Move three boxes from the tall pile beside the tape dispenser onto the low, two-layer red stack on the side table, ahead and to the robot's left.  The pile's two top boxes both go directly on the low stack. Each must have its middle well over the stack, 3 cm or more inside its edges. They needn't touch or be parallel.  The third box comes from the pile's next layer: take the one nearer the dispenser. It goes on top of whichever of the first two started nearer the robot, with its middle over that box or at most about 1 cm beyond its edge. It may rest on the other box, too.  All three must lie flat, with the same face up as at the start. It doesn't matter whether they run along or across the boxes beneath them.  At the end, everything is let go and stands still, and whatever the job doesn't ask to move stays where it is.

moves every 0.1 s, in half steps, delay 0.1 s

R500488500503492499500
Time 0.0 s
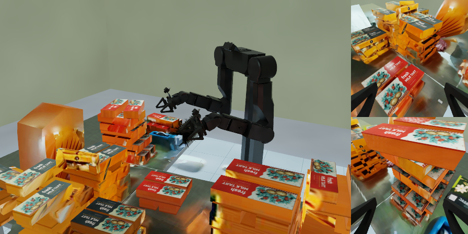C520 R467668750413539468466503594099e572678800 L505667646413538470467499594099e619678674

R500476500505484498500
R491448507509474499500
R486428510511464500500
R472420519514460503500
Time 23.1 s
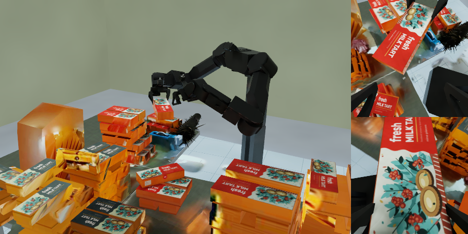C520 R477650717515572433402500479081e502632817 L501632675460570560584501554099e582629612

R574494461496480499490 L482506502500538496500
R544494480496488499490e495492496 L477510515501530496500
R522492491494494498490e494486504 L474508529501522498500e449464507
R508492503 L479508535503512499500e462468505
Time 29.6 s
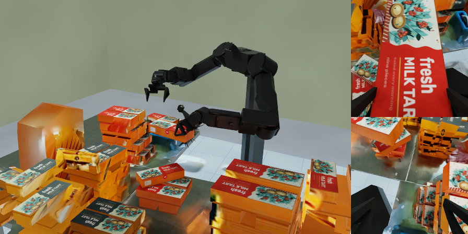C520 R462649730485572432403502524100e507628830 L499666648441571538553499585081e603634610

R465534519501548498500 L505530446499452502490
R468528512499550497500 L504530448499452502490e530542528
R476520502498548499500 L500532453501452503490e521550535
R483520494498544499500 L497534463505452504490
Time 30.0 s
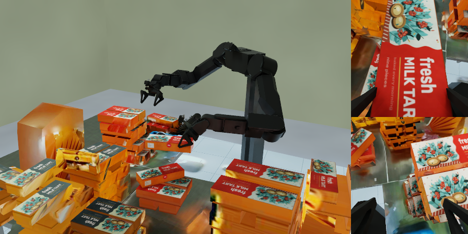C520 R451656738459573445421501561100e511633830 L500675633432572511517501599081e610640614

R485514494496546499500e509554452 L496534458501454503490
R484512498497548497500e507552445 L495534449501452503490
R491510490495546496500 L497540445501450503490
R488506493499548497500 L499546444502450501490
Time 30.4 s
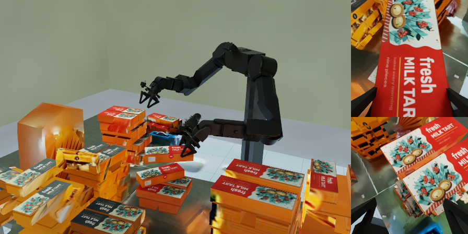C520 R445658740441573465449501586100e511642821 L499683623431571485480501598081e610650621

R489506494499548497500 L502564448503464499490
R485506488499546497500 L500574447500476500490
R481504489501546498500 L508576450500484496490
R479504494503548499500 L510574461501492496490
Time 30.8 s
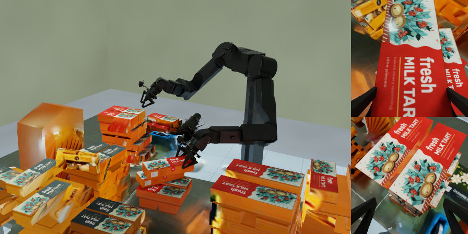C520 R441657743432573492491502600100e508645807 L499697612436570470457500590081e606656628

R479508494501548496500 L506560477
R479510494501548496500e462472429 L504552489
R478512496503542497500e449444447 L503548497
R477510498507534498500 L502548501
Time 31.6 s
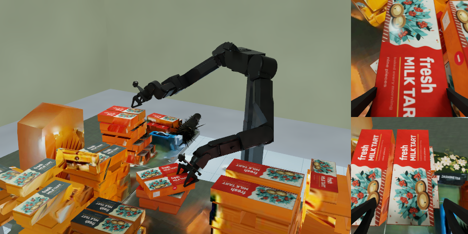C520 R432659745436573525537501593100e494630791 L500714608436570468456500590081e604659631

R507512492 L499502504
R509510488 L499500504
R506510489 L498500506
R506510489 L499500504
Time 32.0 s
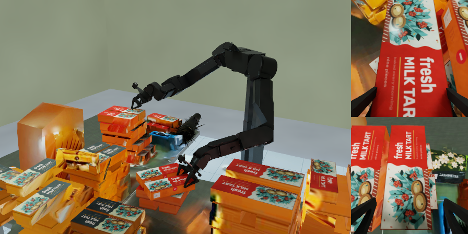C520 R433661745437574526538500592100e494631791 L500715608436570468456500590081e604659632

R506510496
R502506501
hold
hold
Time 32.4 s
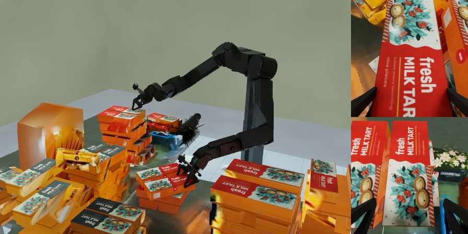C520 R433662744438574525538500593100e495632790 L500715608437571469456500590081e604659632

hold
hold
R496512505 L497500501500500500519
R491526512 L497500501500500500519
R501538509 L498498499500500500516
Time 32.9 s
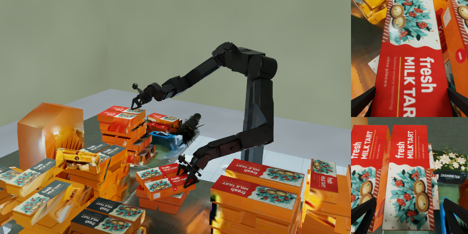C520 R432663745437573525538501593100e496633790 L500715609437571469456500590090e604659632

R505534504 L498496499
R501522496 L511480504
R501520496 L524462511
R506526500 L541440522
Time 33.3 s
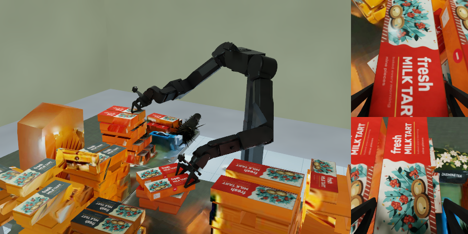C520 R432668746437574525538501593100e499639790 L500712612436571470456499590099e607659631

R507530505e525536494 L566434518
R506530507e527538495 L563420515
R510534508 L550406514
R505522508 L534388511494504504500
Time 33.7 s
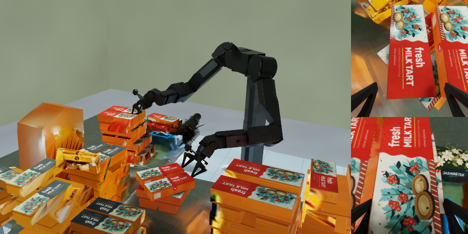C520 R432672747437574525538501593100e502643789 L509701615438572470456498590099e615657629

R502508505 L532382505495502502500
R500504504 L525402501495502502500
R500504504e513516494 L519422501494502504500e521486489
R501504503e513516494 L516462497e515496499
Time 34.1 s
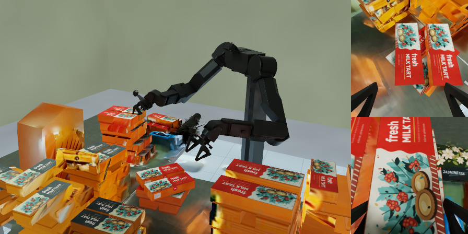C520 R432673747437573525537500593100e504645789 L513679618437571471457499590099e620653625

R504510500 L512486496
L514506497
L515508495
R497496501 L515506495
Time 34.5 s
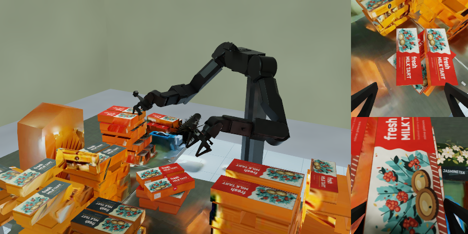C520 R433674747438575525538501592100e505646788 L513677618435570470457498590099e620652625

L513506494
L508504495
L505500493
L506500496
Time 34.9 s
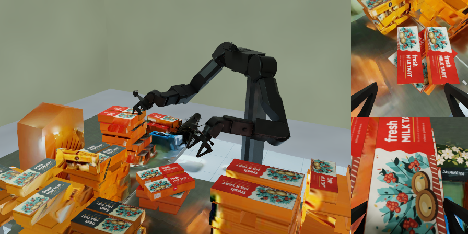C520 R433674747438574525538500593100e505646789 L515678618436571470457499590099e621652625

L503500497
hold
hold
hold
R503502499501500498460
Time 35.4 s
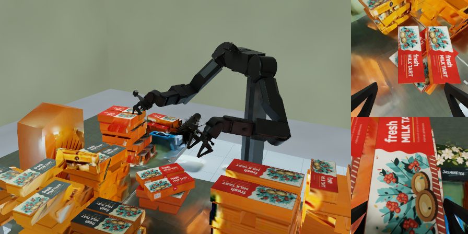C520 R432674747438574525538501592100e505647788 L515678617436571470457500590099e621652625

R502500501501500498460
R499500502500500500474
R497498501500500500477
R500500500500500500477
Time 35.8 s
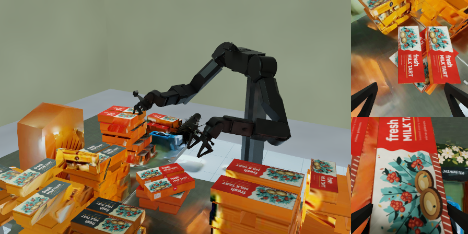C520 R433674747438575525538500593083e504646788 L515678617436571470457500590099e621652625

R499498502500500500478
R495474502
R492446505
R483410506
R472378513503498510490
R465372513501498513490e419346536
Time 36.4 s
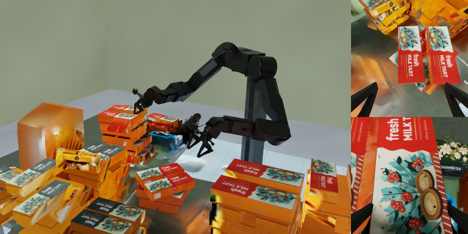C520 R434668747444579525539499592083e500639790 L515678617436571470457500590099e621652625

R467382509503498514490
R475418510511496517490
R489464500504496508490
R503496497
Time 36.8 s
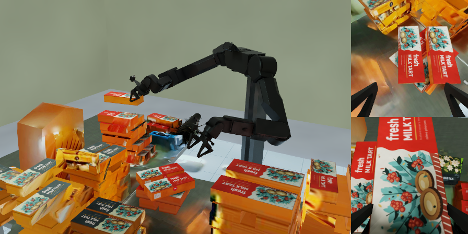C520 R430651749439575526539500592083e489617794 L515678617436571470457500590099e621652625

R501496498
R498494499
R498490499
R500494500
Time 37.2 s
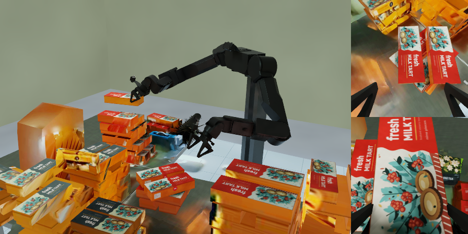C520 R430652749439575526539500592083e489618794 L515678617436571470457500590099e621652625

R497494501
R497494503
R497496503
R497496503
R497496503
R499496502
hold
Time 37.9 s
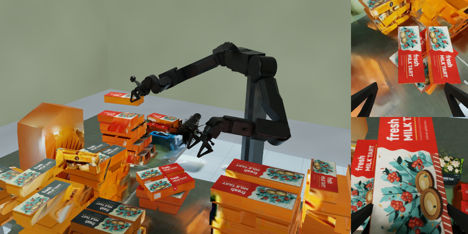C520 R430651749439575525538500592083e489618794 L515678617436571470457500590099e621652625

R498496499
R499496497
R499496497
R499496497
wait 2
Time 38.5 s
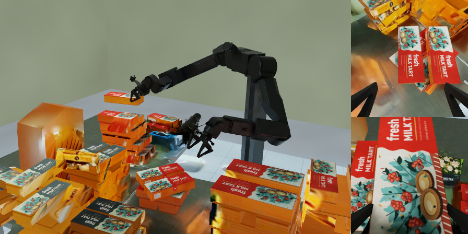C520 R430651749439575525538500592083e489617795 L515678617436571470457500590099e621652625

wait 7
R508500495500490500490 L496486511500510500500
R514498490500482500490 L494470523500520500500
R531502484498470499490 L486444544499534502500
R541508487499462497490 L476422559499546504500
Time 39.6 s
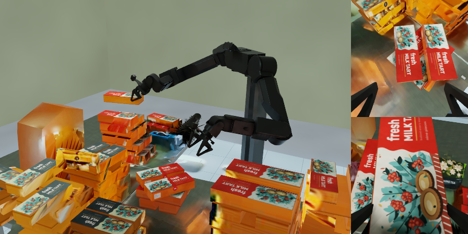C520 R431649746436574520528499596083e490618797 L515676620435572476465500594099e622650622

R551508483498454499490 L470406566498552506500
R553500477496450500490e526520563 L471404566499552504500
R555496473496448499490e522510561 L474406569499554504500
R551486478499448502490 L473406569498554506500
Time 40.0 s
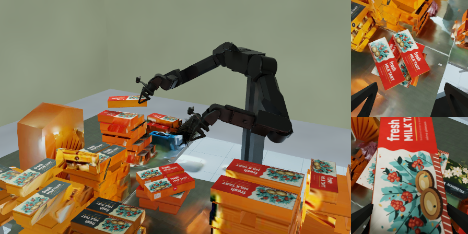C520 R441650739434575494488498599083e495623808 L510658636431572506508499600099e617640614

R553492477496450500490 L474410565499552504500
R554496480497450501490 L473410567500552504500
R554498481498452499490 L473414562499552504500
R547492481497452501490 L472418558499550502500
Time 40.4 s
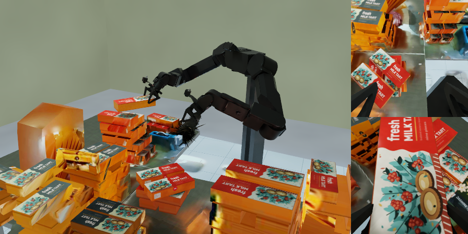C520 R451649733441575471455499589083e498624817 L507642649436571530542500591099e608634610

R546492481497452501490 L469434561502550501500
R545496482499454502490 L466450569503552503500
R545498482500454500490 L470480570504552500500e415460499
R545498482498452499490 L470494566503552499500e417454499
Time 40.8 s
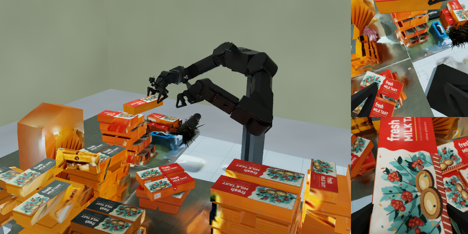C520 R461648726455575451424498565083e501622824 L504630662452571551574502567099e592627608

R541496481498452499490 L474506554499548497500
R531494484499456502490 L470506557503544497500
R527492480499456502490 L474514559504534495500e428474516
R533500480502456501490e493496491 L472512552503522499500e442466513
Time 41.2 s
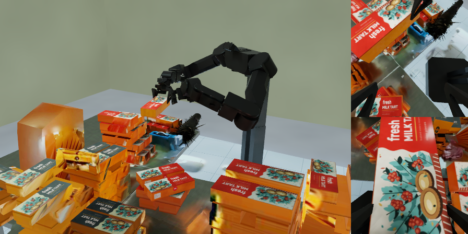C520 R473647720478574436405498531083e501619826 L501632674472571565592501538099e578622610

R533504480502456501490e491500484 L479516539498512499500
R537506475501454496490 L480520544
R535498464499456497490 L488512538
R533496463498458499490 L498504523e489488502
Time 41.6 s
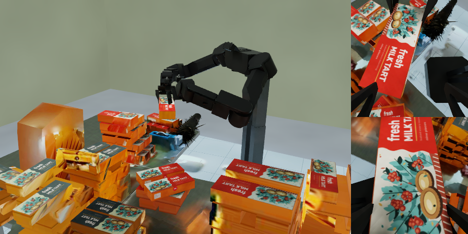C520 R482647716503576435400497491083e499617824 L497634681477571566595501532099e571619612

R525502473499470497490 L501504509e496482494
R514504480500480496490
R507502488500490496490 L497494497
R500500489 L496492499
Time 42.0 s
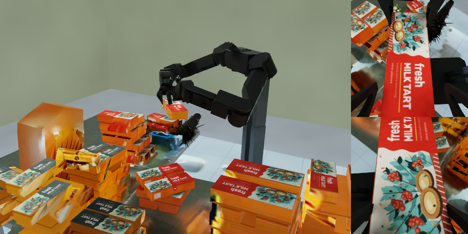C520 R487647713515576437404497473083e496616819 L497636683479571567595499531099e570618612

R500500494 L497494501
R502500494 L497496501
R502500494
R502500494
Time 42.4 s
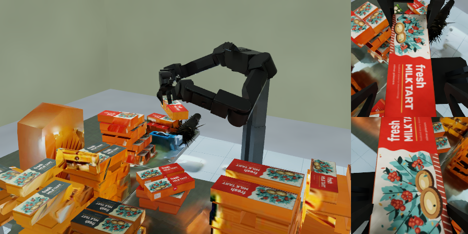C520 R487647713515576437404497474083e495616818 L497635683478571567595500531099e570617612

R502500494
R501500496
hold
hold
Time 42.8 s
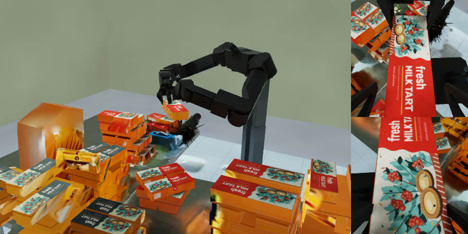C520 R487647712516575436404498473083e495616818 L497635683478571567595500531099e570617612

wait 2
L503516503
L509534505
L511538506
L512540507
L509532505
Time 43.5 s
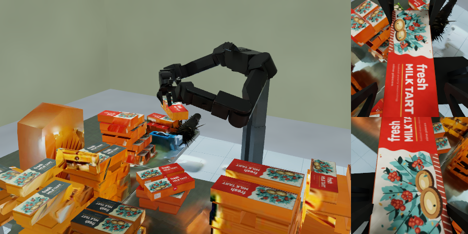C520 R487647712516575436404498474083e495616818 L497639683477571566595502531099e570619612

L506530502
L507534505
L505536504
L500536504
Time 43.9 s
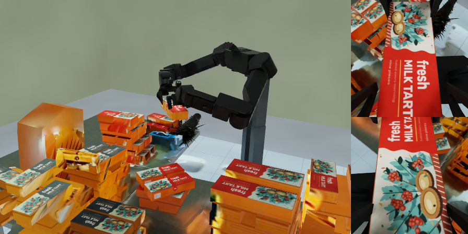C520 R487647712516575436404498474083e495616818 L497643682477572566595502531099e571621613

L492536504
L495526507
L501518509
L505512508
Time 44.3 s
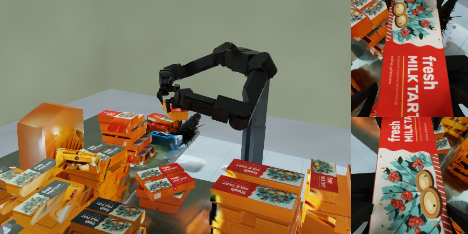C520 R487647712516575436404498474083e495616818 L495647682477572566595502531099e571623614

L505512508
L505512508
L505512508
L504510506
L503504503
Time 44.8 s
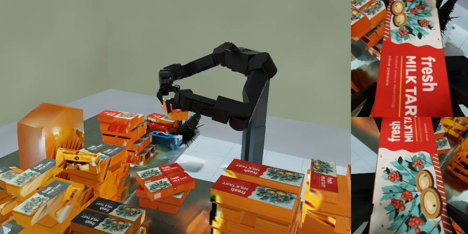C520 R487647712516575436404498474083e495616818 L496648682478571567595500531099e571624614

hold
hold
L501500503500498500461
L501500503500498500461
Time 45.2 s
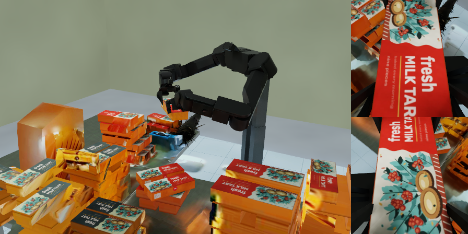C520 R486647712516575436403498474083e495616818 L496648682478571567595500532086e571624614

L502500501500500500474
L502498501500500500478
L502500501500500500478
L502498501500500500478
R500500500500500500518
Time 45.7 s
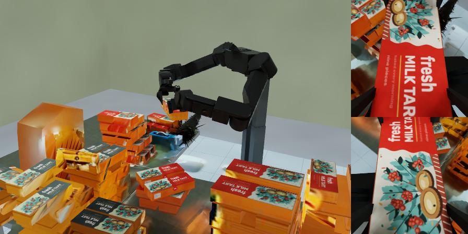C520 R486647712516575436404498474083e495616818 L496648682478571567595500532082e571624614

R500500500500500500518
R500500500500500500515
R501506503 L500496500
R501506503 L498494499
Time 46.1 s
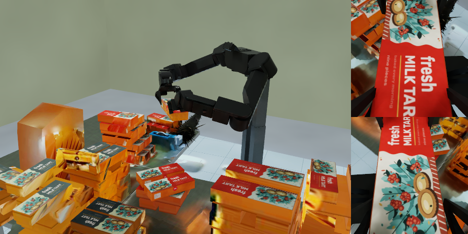C520 R486646712516575435404498474099e495616818 L496649682478571566595500532082e572624614

R501506503 L498496499
R501506503
R497488514 L507498475
R495470526 L515498452
R489448543 L514508422500486500490
R476430559 L509516405500472500490
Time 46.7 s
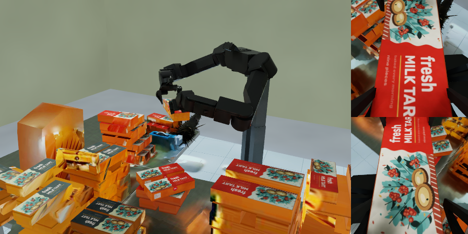C520 R488643714520574436404501472100e496614820 L499648677477570567595501532082e576624612

R466430569500504506500 L503534418499458497490
R472438571498502506500 L497544433499448497490
R466464581 L498536465502452501490
R457482595500506504500 L496532477502452501490
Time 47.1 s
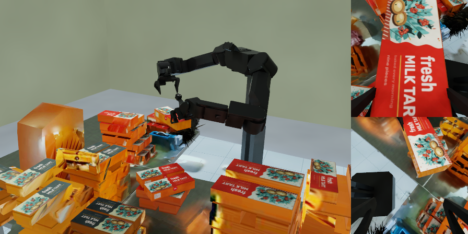C520 R485633725519574435404499471100e498607828 L497656664459572556580500560082e587627609

R456492584502508501500 L494532476501452503490
R461494566502508501500 L494534475499450502490
R477496534 L496536475500450500490
R485494518 L494532483501452503490
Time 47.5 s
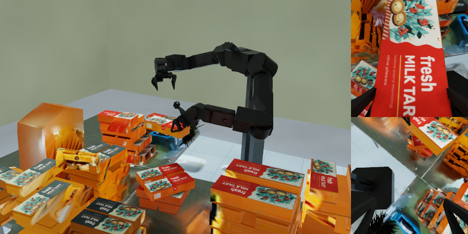C520 R479632739517575436404498472100e503603836 L495666655439572532546500589082e596636613

R490494509 L487532489503452503490e512564543
R492494510 L486532497505454504490e503570550
R490494509 L486534493505452504490
R492496510 L488536487504452501490
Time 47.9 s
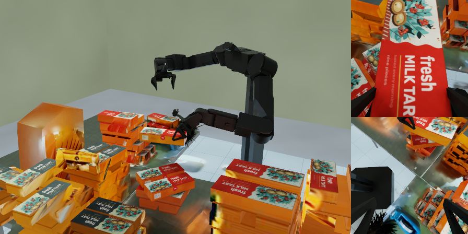C520 R479632739517575436404498473100e503603837 L492674649430572505509502600082e598647620

R494496504 L487534484504450501490
R497496503 L484540486504450501490
L484552479504452500490
Re502508501 L486562474503454497490
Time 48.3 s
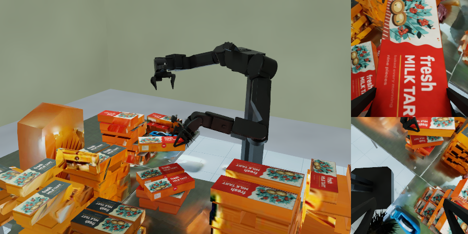C520 R478632740517575436404498473100e503603837 L489680644432570480473500596082e595657630

Re502508501 L490576464501466496490
R503502497 L491590460501480496490
R507512498 L499588461502488494490
R507512498 L504578472502494494490e506518524
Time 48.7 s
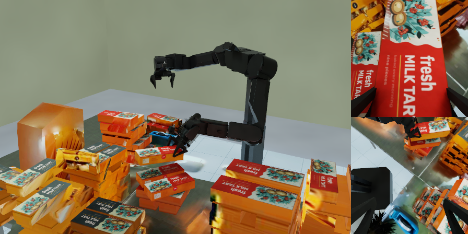C520 R477630740515574435404497474100e504603838 L487692638435569470458500591082e592662637

R505508498 L502562488
R503504499 L501554498
L502534501
L502518501
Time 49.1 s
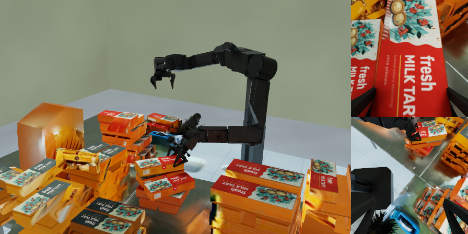C520 R478631740516575435403498474100e504603838 L487703636436570469457501590082e593664640

L499506502
L499506502
L499506502
L499506502
L501504503
L501504503
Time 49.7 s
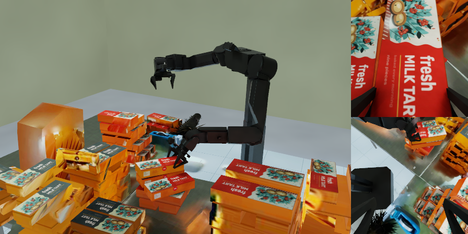C520 R478631740516575435403498474100e504603838 L487704636436571469456500590082e593664641

hold
L501504503
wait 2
L501502503501500498519
L501502503501500498519
L500500500500500500515
hold
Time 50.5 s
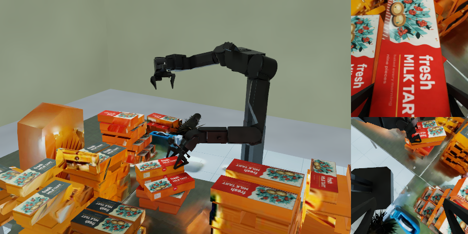C520 R478631740516575435403498474100e504603838 L487704636437571469456500590099e593664641

hold
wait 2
L513482505
L527464512
L539438521
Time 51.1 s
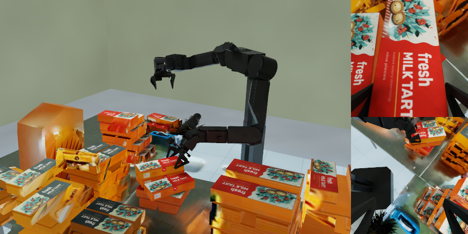C520 R478631740516575435403498474100e504603838 L488703637438572470455499590099e594664641

L553428517
L549412518495504502500
L540404523497504503500
L527388519495504507500
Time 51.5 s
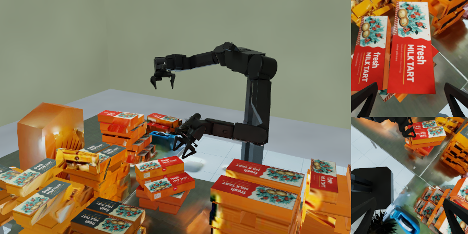C520 R478631740516575435403498474100e504603838 L498689641439573470455499589099e599663638

L522380515495504507500
L512396507495504507500
L499404502495504509500
L499444497495502507500
